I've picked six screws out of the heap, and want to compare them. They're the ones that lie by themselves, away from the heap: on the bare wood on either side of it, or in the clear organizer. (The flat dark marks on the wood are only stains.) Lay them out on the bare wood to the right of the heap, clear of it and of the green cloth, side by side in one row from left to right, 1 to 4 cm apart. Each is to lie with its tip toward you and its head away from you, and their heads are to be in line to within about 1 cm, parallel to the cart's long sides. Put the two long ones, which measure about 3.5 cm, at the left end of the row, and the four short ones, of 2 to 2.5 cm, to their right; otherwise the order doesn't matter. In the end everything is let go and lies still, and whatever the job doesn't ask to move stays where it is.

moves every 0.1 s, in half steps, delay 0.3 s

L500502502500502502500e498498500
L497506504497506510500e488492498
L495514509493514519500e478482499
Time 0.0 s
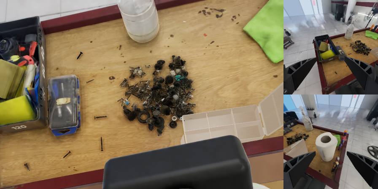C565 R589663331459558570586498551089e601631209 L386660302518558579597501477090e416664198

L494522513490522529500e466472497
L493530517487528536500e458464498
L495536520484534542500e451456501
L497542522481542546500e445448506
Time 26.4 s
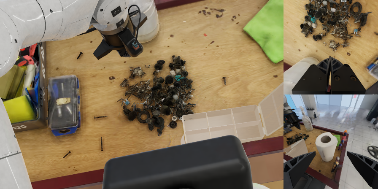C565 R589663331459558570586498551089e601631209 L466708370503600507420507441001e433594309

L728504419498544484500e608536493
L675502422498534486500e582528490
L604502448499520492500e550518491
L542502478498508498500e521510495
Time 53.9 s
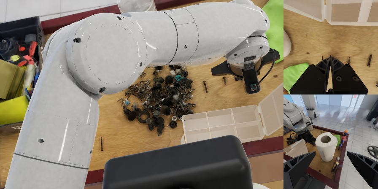C565 R589663331459558570586498551089e601631209 L532718352512598512402514486008e468607311

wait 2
L500488500500500500511
L500476500500500500511
L502470500500500500506
L500470502
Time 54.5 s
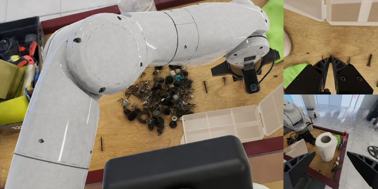C565 R589663331459558570586498551089e601631209 L531718352512598512402514486014e468607311

L500470500
L500468500
L500466500
L500468500
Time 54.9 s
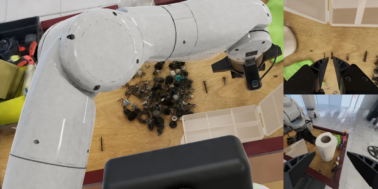C565 R589663331459558570586498551089e601631209 L532713353512598513402514486022e467603311

L500482500e490496503
L500492500e492504503
hold
hold
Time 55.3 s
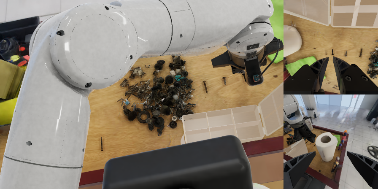C565 R589663331459558570586498551089e601631209 L532708353512598513402514486022e466600310

hold
L486502502e494498501
L449504515501500506500e475490503
L397504530504500513500e453480503
L348502535507500519500e429466502
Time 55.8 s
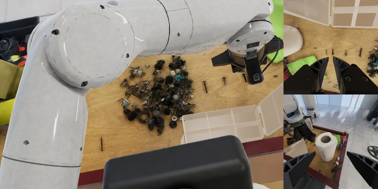C565 R589663331459558570586498551089e601631209 L531707353512598512402514486022e464600311

L312500528505500521500e408456497
L288498510503498521500e393452487
L278496486499498518500e380448475
L284494455494498515500e374450462
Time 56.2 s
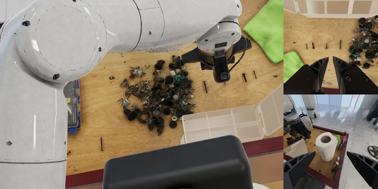C565 R589663331459558570586498551089e601631209 L509708357503599515401505487022e454596311

L305496426491498509500e374456450
L337498400490498503500e378462438
L374500381486498496500e387472431
L415502377485500490500e399482429
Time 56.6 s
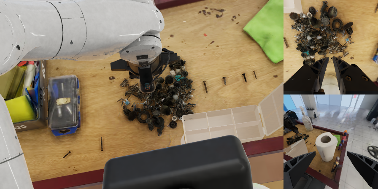C565 R589663331459558570586498551089e601631209 L466709352490599514401492488022e431587306

L448502383488500488500e415490433
L476500398490500486500e432498440
L495498422494500487500e450500452
L501498454497500492500e470502471
